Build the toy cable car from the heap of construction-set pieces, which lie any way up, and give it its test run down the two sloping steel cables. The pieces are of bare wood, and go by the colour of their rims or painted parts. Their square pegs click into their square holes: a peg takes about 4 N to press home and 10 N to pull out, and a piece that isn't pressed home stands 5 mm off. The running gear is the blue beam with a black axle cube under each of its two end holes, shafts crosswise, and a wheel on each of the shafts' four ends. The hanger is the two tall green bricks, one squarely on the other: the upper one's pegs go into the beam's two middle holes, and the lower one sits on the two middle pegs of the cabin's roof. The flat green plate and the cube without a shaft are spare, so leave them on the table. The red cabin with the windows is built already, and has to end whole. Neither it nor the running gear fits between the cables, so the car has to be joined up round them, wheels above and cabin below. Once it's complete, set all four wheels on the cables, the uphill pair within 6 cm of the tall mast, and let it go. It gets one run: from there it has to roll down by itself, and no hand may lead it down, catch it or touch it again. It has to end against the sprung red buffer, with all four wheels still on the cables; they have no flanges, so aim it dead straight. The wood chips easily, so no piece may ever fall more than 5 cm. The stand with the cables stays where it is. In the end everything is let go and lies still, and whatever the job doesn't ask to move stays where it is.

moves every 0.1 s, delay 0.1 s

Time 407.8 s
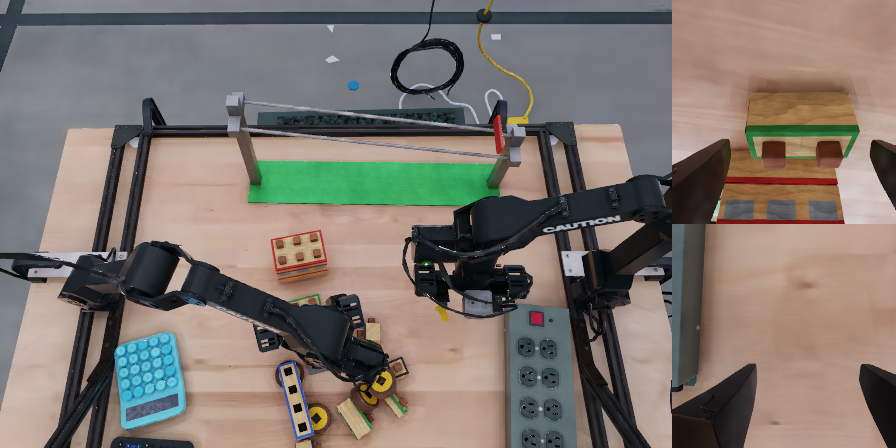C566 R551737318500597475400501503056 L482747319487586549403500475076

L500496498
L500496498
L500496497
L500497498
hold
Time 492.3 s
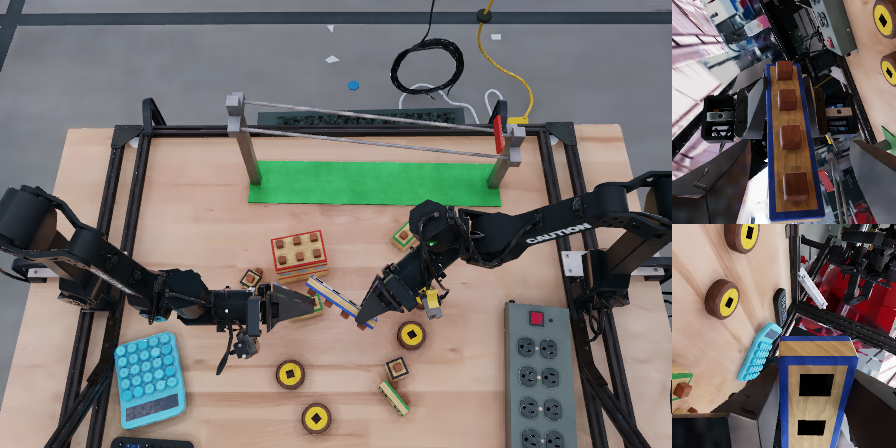C566 R504719307424531443497410456031 L488716312600504502496589545054

R498505499500498504490
R499505498500498504490
R499503499500499503490
R500502499
hold
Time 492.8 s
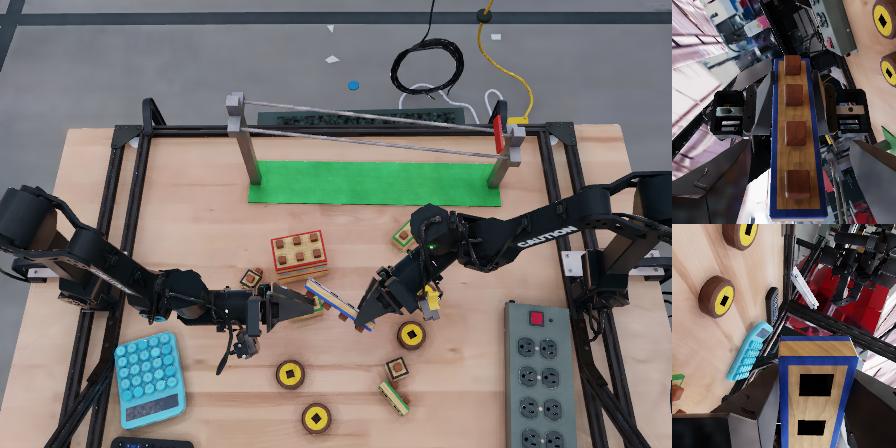C566 R503720307424527441503410456031 L488716312600504502496589545054

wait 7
L509499501
L518498502499501500500
L515498501
L512499500
L512501500
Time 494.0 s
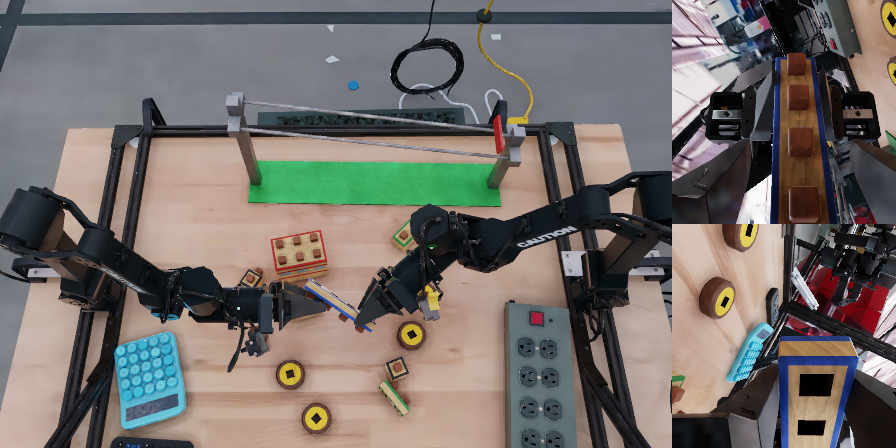C566 R503720307424527441502410456031 L493716313600504501496590544054

L513500500
L508500500
L506500500
L506500500
L507500500
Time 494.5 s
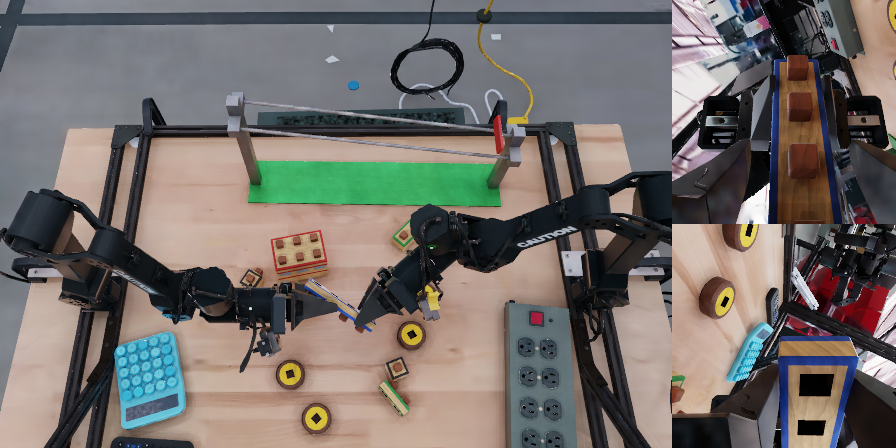C566 R503720307424527441502410456031 L498716313600504501496590544054

L506501500
L505500500
L505500500
L505500500
L503500500
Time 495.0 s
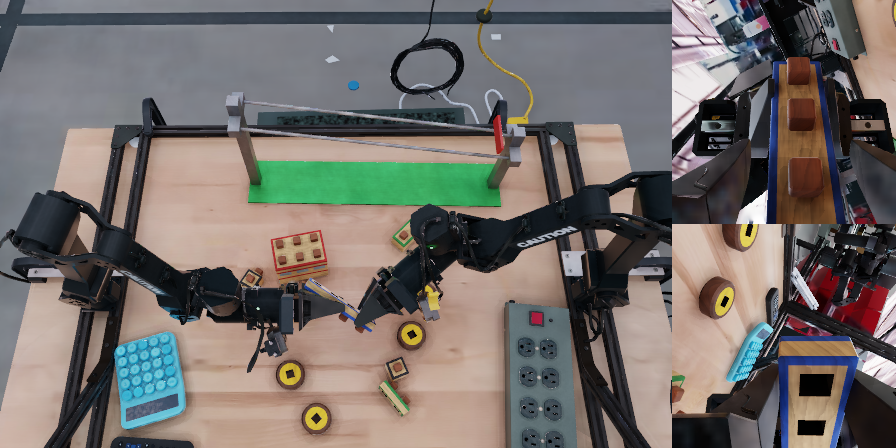C566 R503720307424527441503410456031 L500717313600504501496590544054

L501500499500500500460
L501500500500500500460
L501500501500500500460
L500499500500500500470
L500499500500500500470
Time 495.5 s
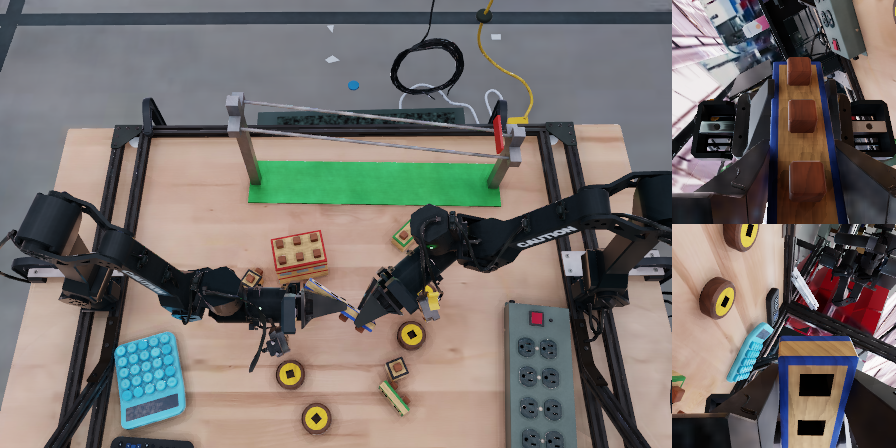C566 R503721307424527441503410456032 L500717313600504501496590544031

L500500500500500500470
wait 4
R500500500500500500514
R500500500500499500514
R500500500500500500512
hold
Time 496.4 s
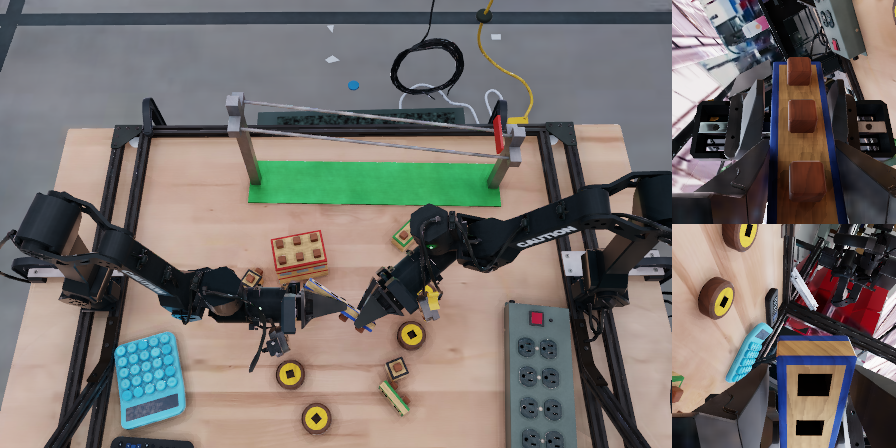C566 R503720307424527441503410456043 L500717313600504501496590544031

hold
hold
hold
R511496509
R523493518
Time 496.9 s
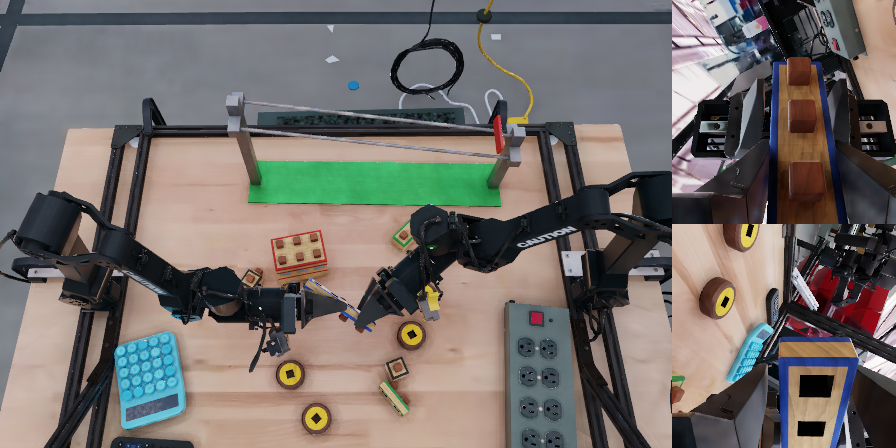C566 R504720307424527441503410456044 L500717313600504501496590544031

R521494517
R509498507
R502499501
L495504502492500502490
L489507503484499504490
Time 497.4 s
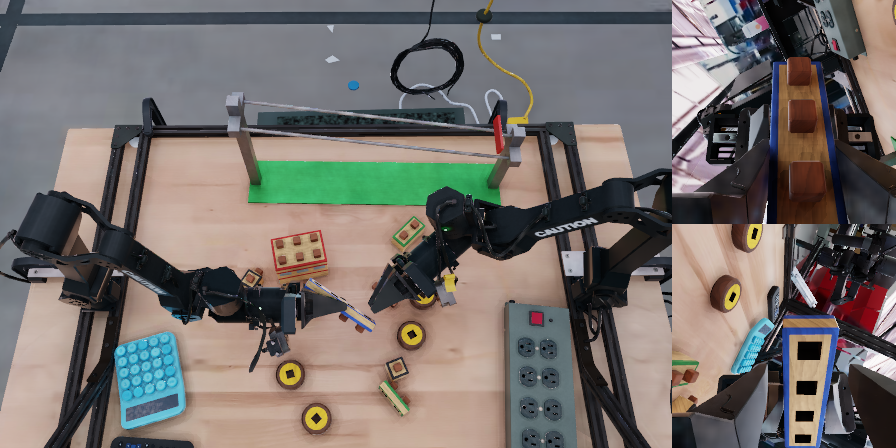C566 R510718312424527441503410456044 L500717313600505501496590543031

L486509502480498506490
L486509503480497506490
L486509503481497505490
L486510503481497504490
L488509504481496504490
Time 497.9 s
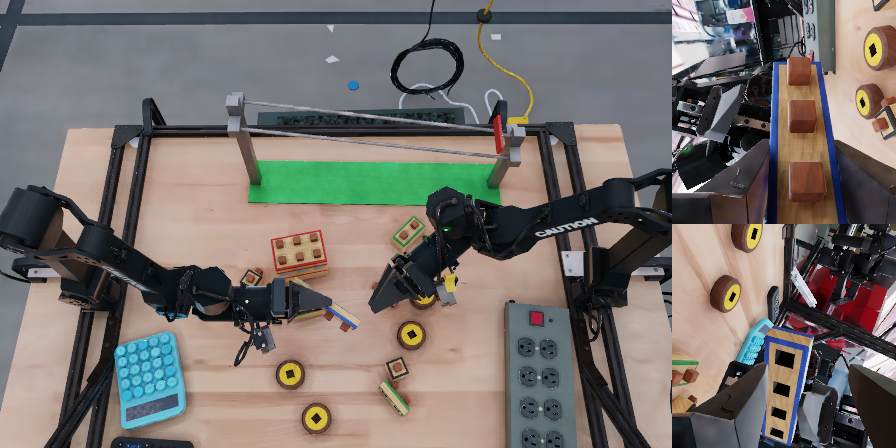C566 R510718312424527441503410456044 L494721314599514503486598511031

L489510503480496505490
L492509504480495505490
L494509503481495504490
L496508503481494504490
L497509502481495504490
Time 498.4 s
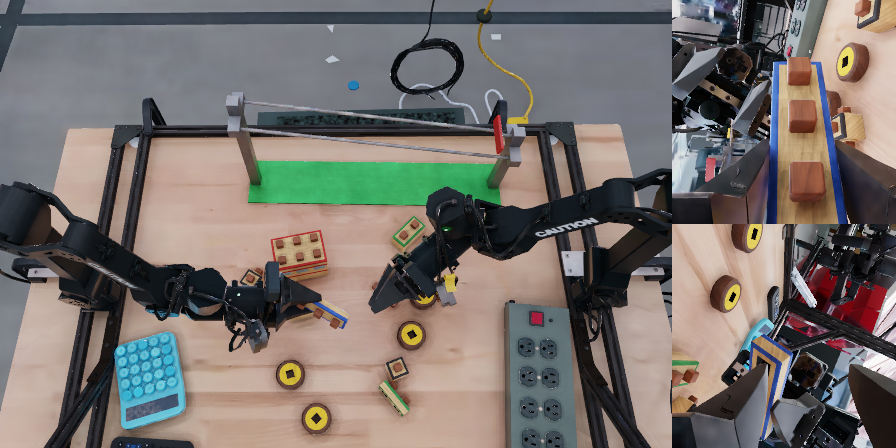C566 R510718312424527441503410456044 L489726316597524506478594474031

L499508503480494504490
L500507502480493503490
L500508502481492503490
L499508502482492503490
L499508502482493503490
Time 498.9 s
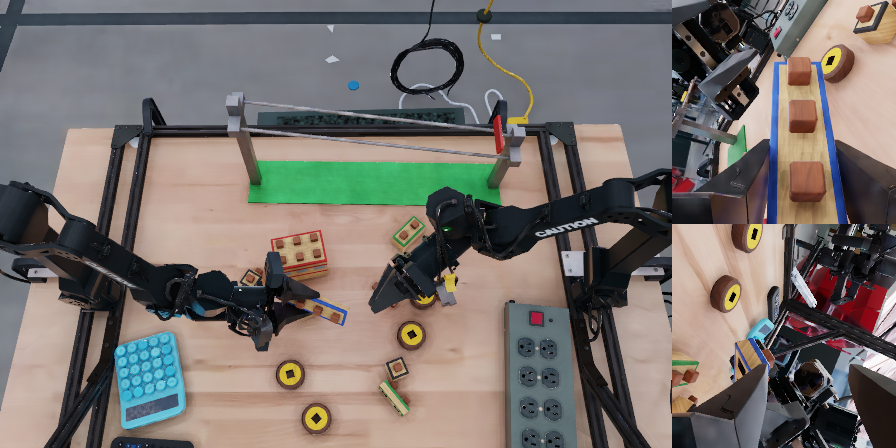C566 R510718312424527441503410456044 L488730317594532509478580445031

L499507502481492503490
L498507502481491503490
L498506502482491503490
L498507503482491502490
L498506503482491502490
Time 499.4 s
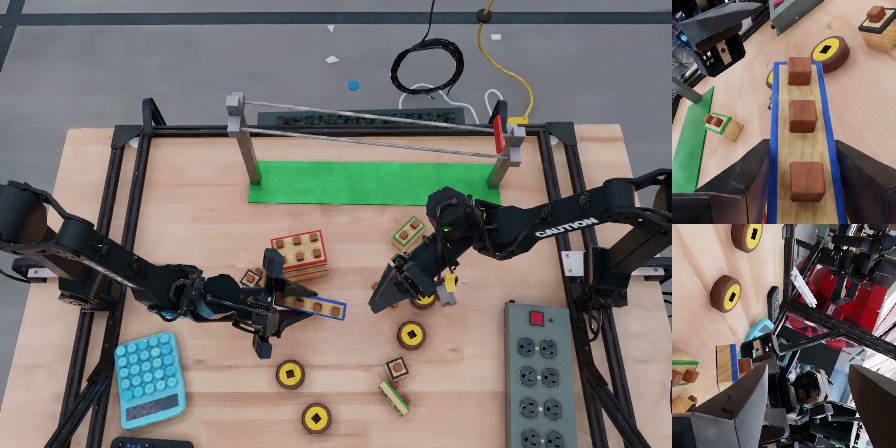C566 R510718312424527441503410456044 L487734318590541512484558420031

L498506503483490502490
L497506502483490502490
L497505503483489502490
L497506503482489502490
L497506503483489502490
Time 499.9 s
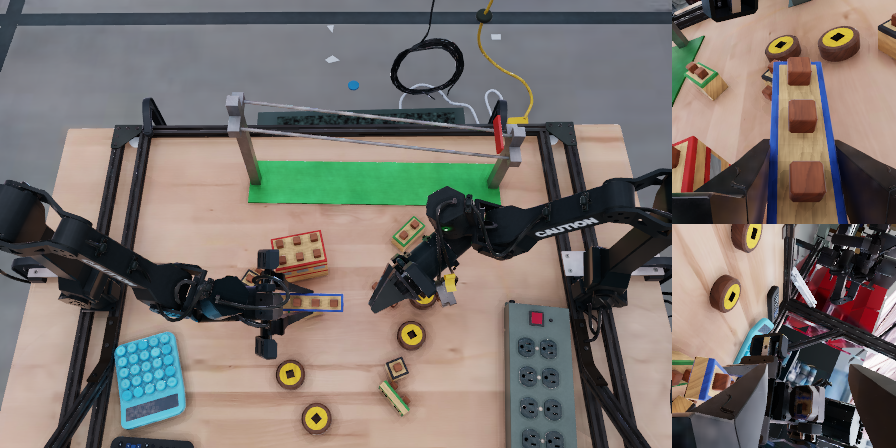C566 R510718312424527441503410456044 L485738320586549515499531405031

L496506503484488501490
L496505503484488501490
L496505503484488501490
L498505502489491500490
L499505501494495500490
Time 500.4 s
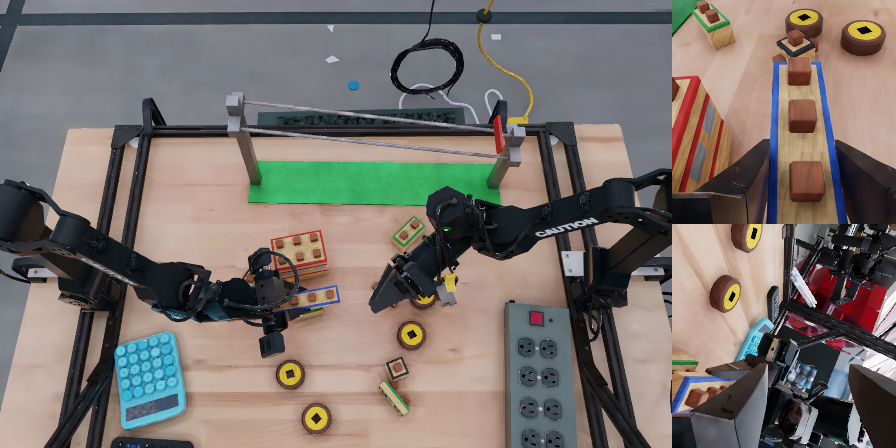C566 R510718312424527441503410456044 L483741321581556519520505402031

L499505501
L499505500498499500490
L499505500498498500490
L500505500497498500490
L500504500
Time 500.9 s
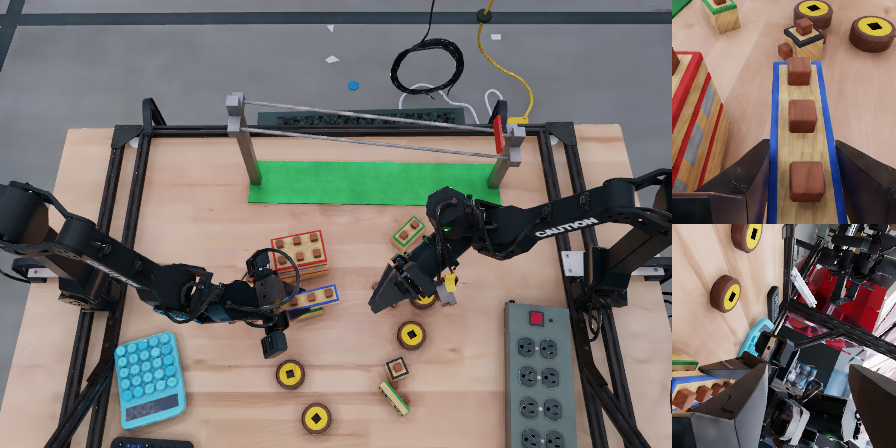C566 R510718312424527441503410456044 L483744322580557520524500403031

L500502500
hold
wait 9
L500501500501499499490
L500503500
L500504500
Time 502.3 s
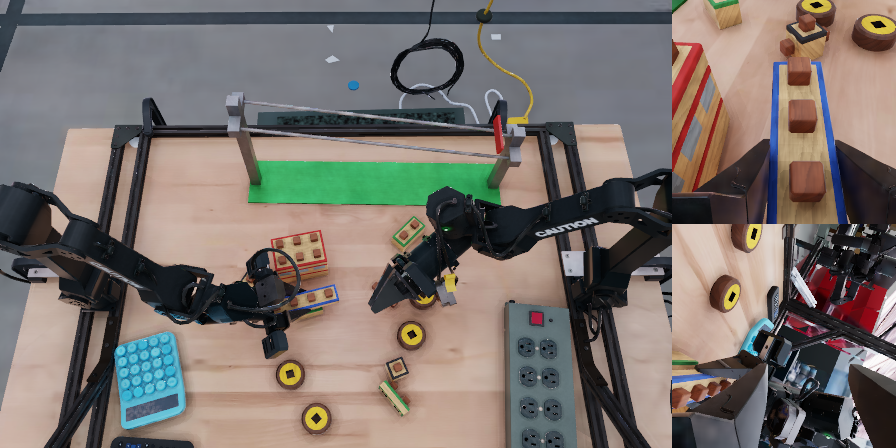C566 R510718312424527441503410456044 L483744322580556520525500403031

L500505500
L501506500
L500506500
L499507500500500501490
L497509499500501503490
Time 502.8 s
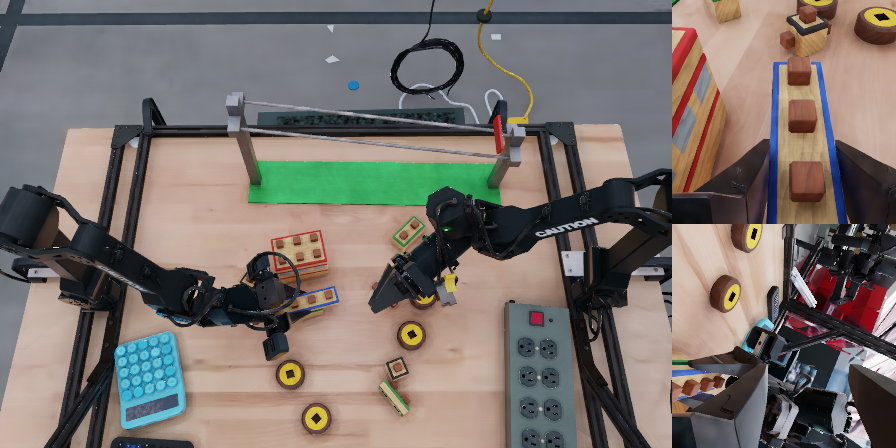C566 R510718312424527441503410456044 L483747322580556521525500403031

L496510500500501503490
L495512500500501504490
L493514499500501504490
L494511499500501503490
L495509500501501503490
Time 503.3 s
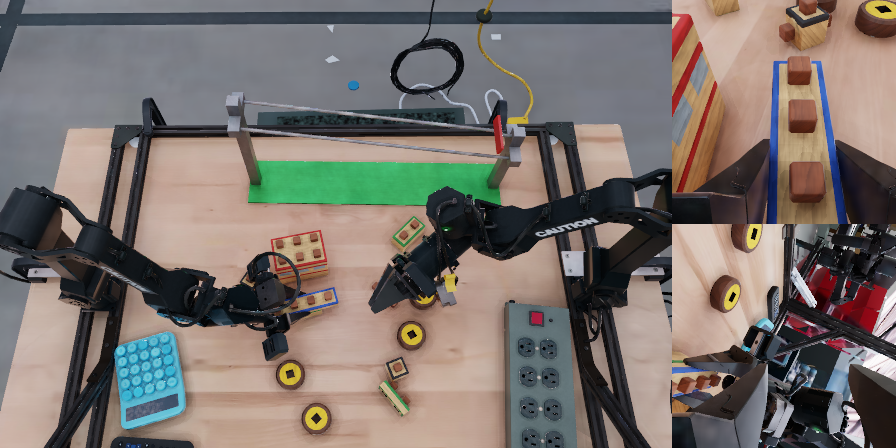C566 R510718312424527441503410456044 L483748322580557520525500403031

L497507500
L497506500
L499493500500500501490
L501480500500499500490
L502471500500499498490
L505464500500499495490
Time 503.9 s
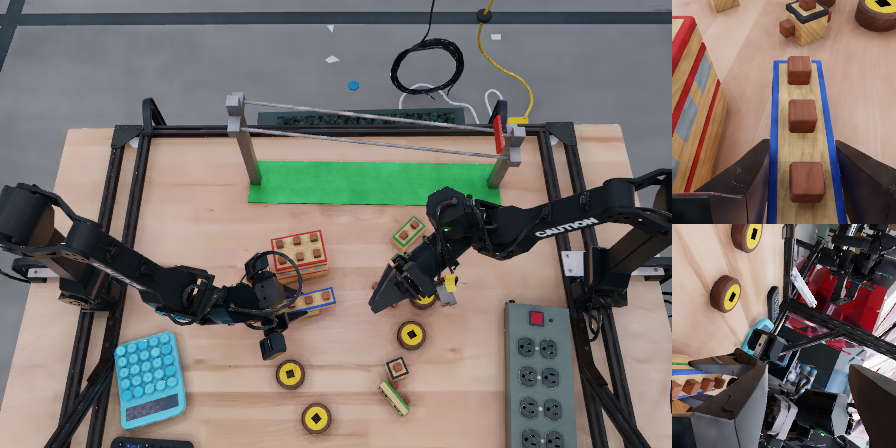C566 R510718312424527441503410456044 L482746322578559520524501403031

L503478500
L501492501
hold
hold
hold
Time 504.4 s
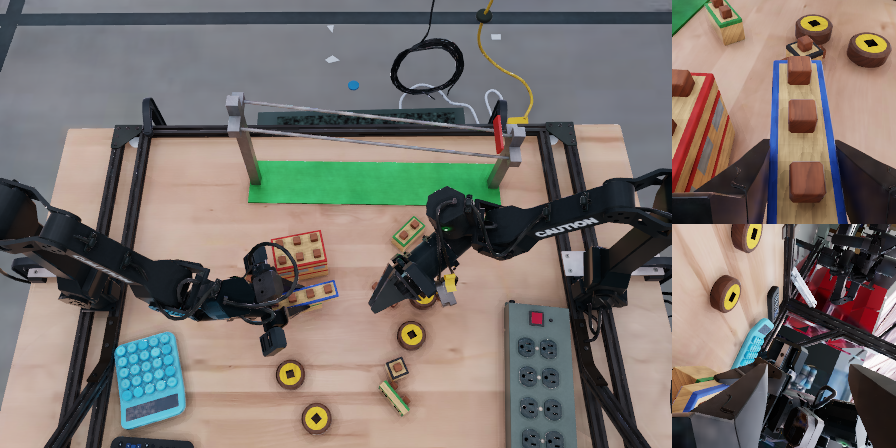C566 R510718312424527441503410456044 L483738322580556520525499403031

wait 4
R509495498497502496500 L514496502500496501490
R518489495494505492500 L529492505499492501490
R522487495492507490500 L534490507499491501490
R524489496492507490500 L534491508499490501490
R526491497492507490500 L534493509500490501490
R524493497493507491500 L531493509499491500490
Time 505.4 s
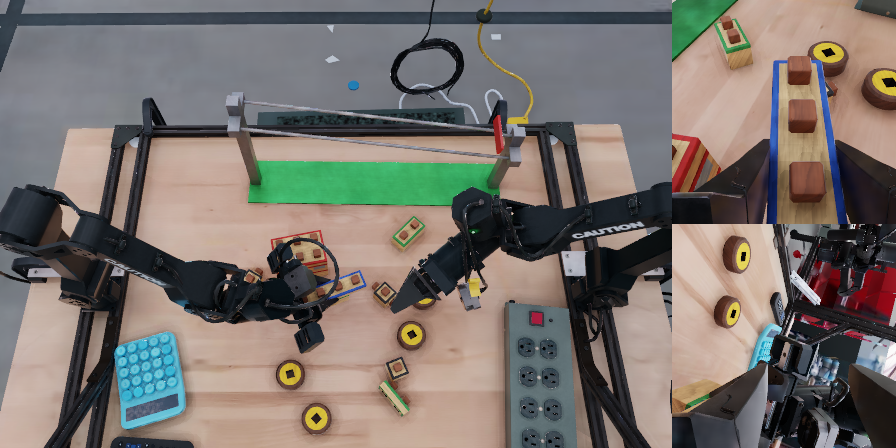C566 R521713310422532445485407467044 L499735325575558532539500408031

R526496498493508490500 L531494509499490500490
R529497498492508490500 L533494511499489500490
R525499499493507491500 L529495509499491500490
R527501499493508491500 L528497511500491500490
R531503500492509490500 L531497513500490500490
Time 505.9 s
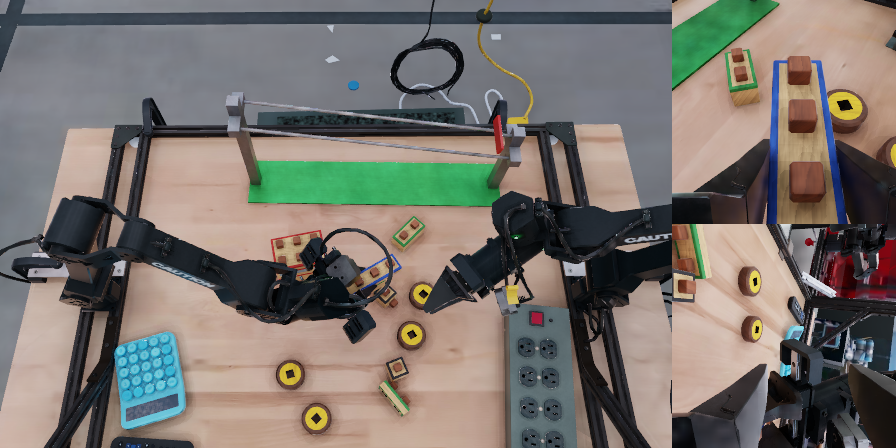C566 R532711309421537451468407480044 L512733329570558542552499415031

R525505500493507492500 L525496511500491499490
R525507502493508492500 L524498512500491500490
R531510502491510490500 L529500515500489500490
R522509502493508492500 L521500511500492500490
R515510502493509493500 L513506508500494499490
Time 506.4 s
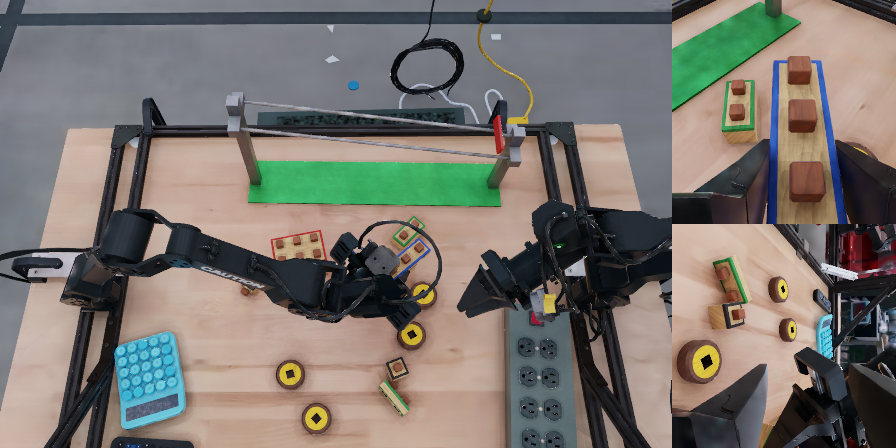C566 R546715309421544457452412499044 L526733336562558553566500425031

R514512503492511491500 L512513507501495499490
R509516504489514488500 L508510506501496500490
R502515504489515489500 L503503502
R498512504490515491500
R498513504490516490500
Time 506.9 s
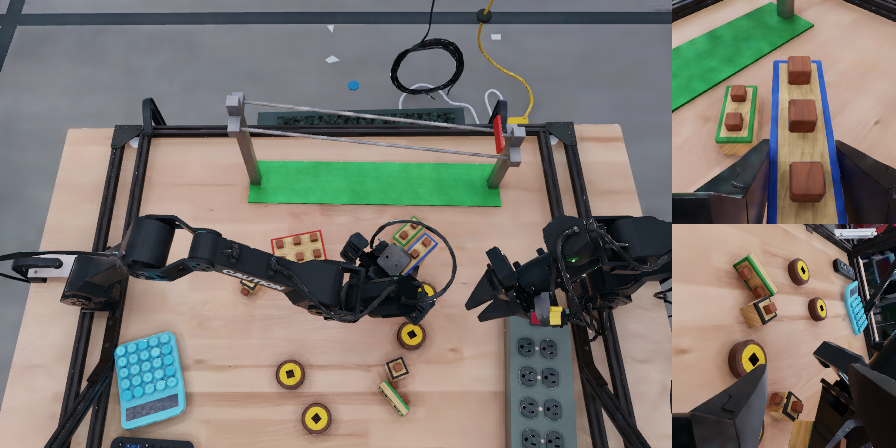C566 R551720311420551467441422523044 L530736338558557558570500429031

R498513505490516491500
R498512504490516492500
R498511504490517493500
R499511503490517494500
R499510504490517495500
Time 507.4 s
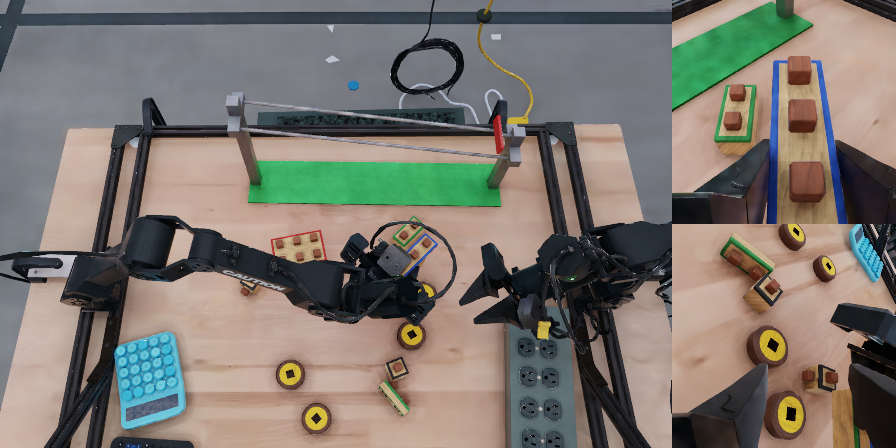C566 R550726312420557481443438554044 L530736338558557558570500429031

R500510505491517495500
R500509504491517496500
R500508504491517498500
R501507504491516499500
R501506504491516499500
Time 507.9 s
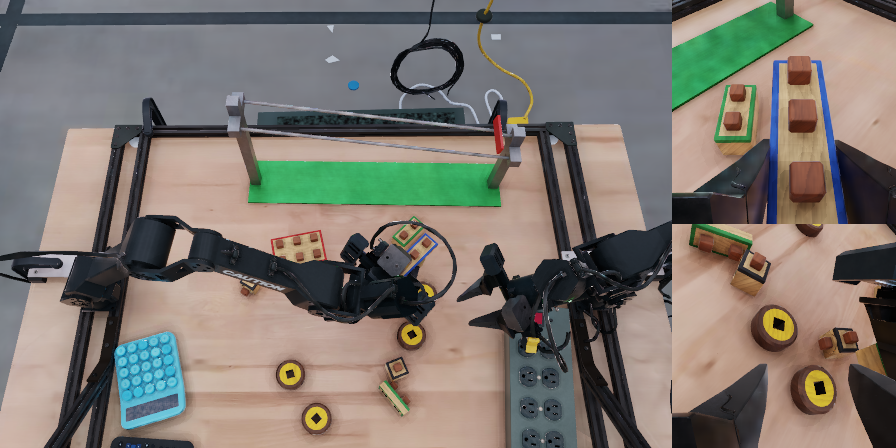C566 R550731314421561495458452577044 L530736338558557558570500429031

R501505504491516500500
R501505504492517501500
R501504504492517503500
R501503504491516503500
R501502504491515504500
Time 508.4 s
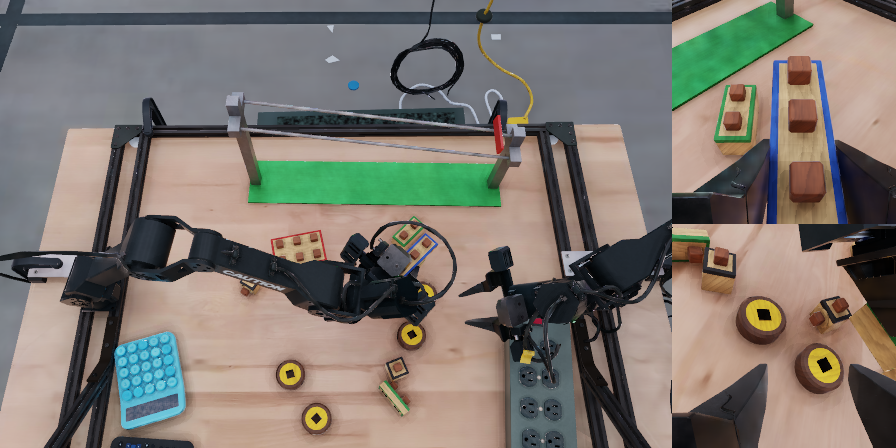C566 R550734316420560508480462590044 L530736338558557558570500429031

R502501504492515505500
R502500504492515506500
R502500504492515507500
R502499503491515508500
R502498502491514509500
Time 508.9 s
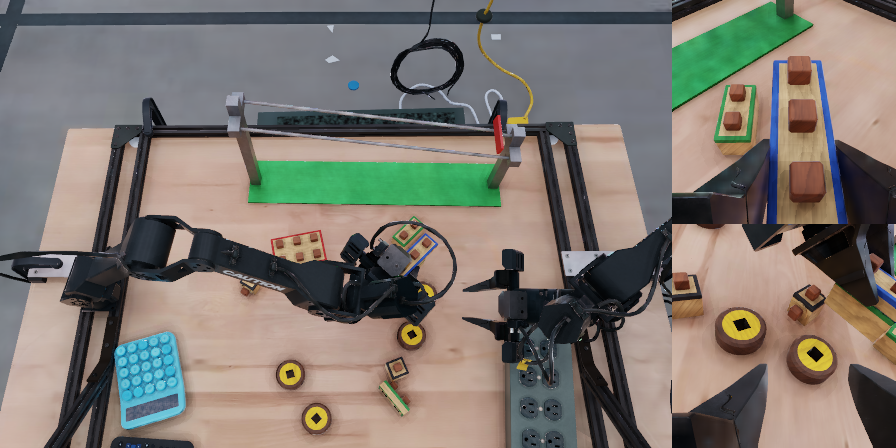C566 R551734318419554521508475597044 L530736338558557558570500429031

R503497502491513510500
R503496502491512511500
R503495502492511510500
R502495502492510510500
R502496502494507508500
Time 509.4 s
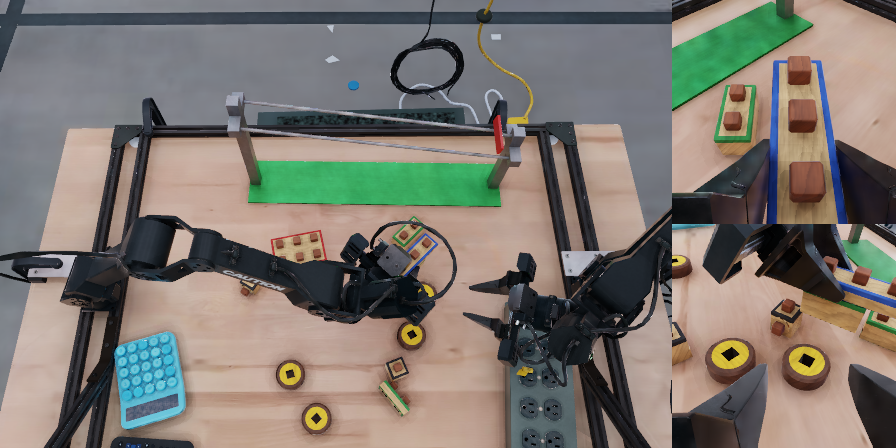C566 R552732319415543532533494594044 L530736338558557558570500429031

R501498501497503504500
hold
hold
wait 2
L499504500
L499506500
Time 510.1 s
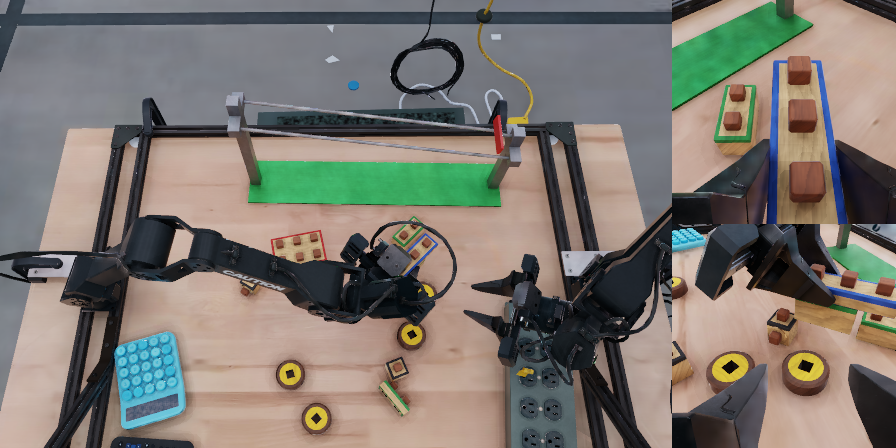C566 R552731319415540534536498593044 L530736338558557558570500429031

L500513499
L500519499
L499518499
L499513498
L499507498
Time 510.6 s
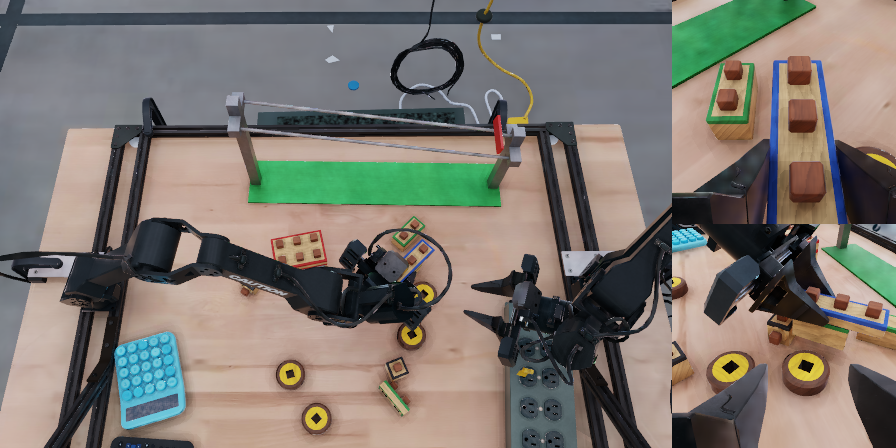C566 R552731319415540534536498593044 L529743338558557558570501429031

L498505499
L499505499
L500506500
L500507500
L500507499
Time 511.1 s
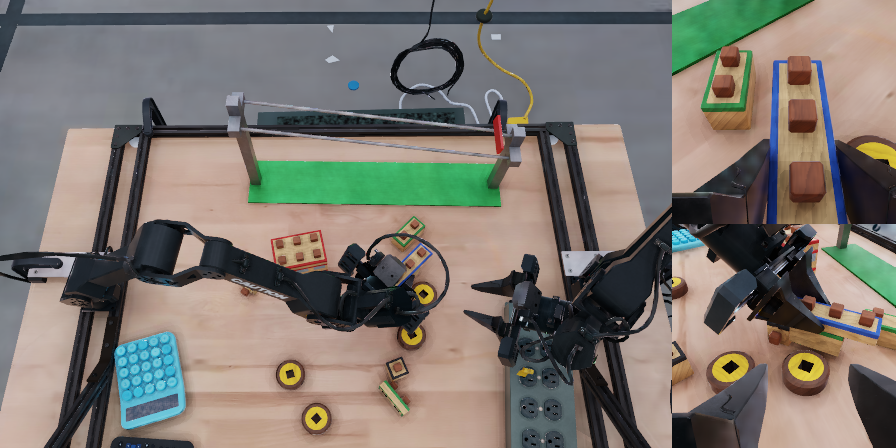C566 R552731319415540534536498593044 L529746337558557558570500429031

L499509498499501501490
L498511499499502502490
L497513499499502503490
L497515498499501503490
L498511498
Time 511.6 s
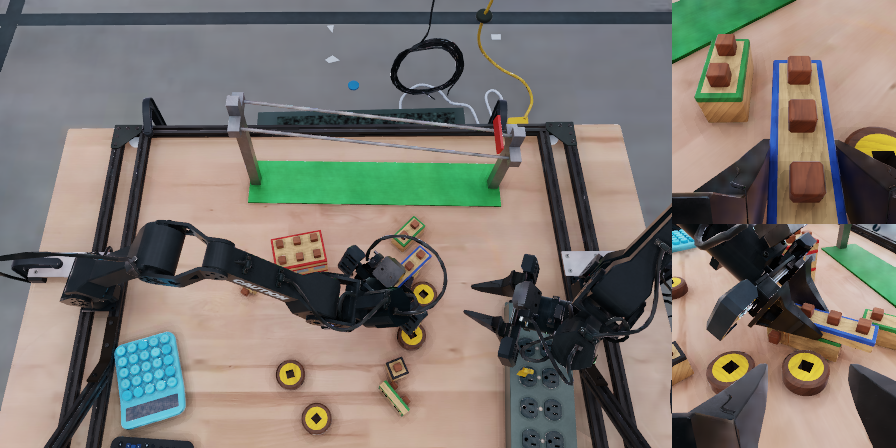C566 R552731319415540534536498593044 L529748337559558557569500428031

L497510499
L499494500
L500481501500500500490
L500471501500499498490
L501465502501499497490
